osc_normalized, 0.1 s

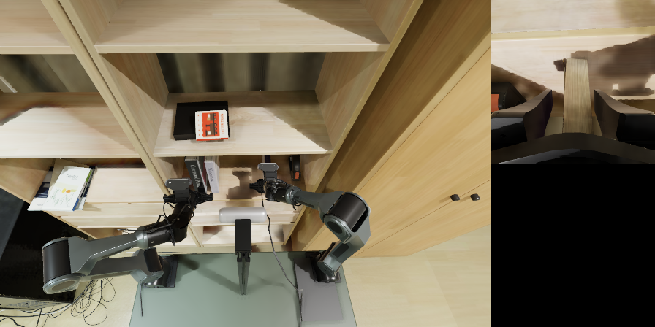R 314 -118 62, 56 -4 -82, 5 100 -1, 49. L 249 174 181, 87 -2 -50, 1 100 -3, 55. Camera -155 0 917, 56 -2 -83, -3 -100 1

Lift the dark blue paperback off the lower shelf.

[0.007, 0.000, -0.003, -0.005, 0.003, 0.003, -0.13, -0.004, 0.002, 0.002, 0.000, 0.000, 0.000, -0.29]
